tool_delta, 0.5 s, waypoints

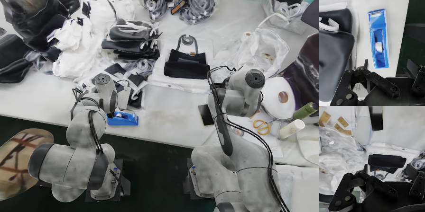R 323 825 543, -1 88 47, -100 0 -2, 87. L -277 1051 524, -5 100 3, -14 2 -99, 88. Camera 1231, 0 88 47, 100 0 0

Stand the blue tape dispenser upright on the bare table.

L517489563497506484500
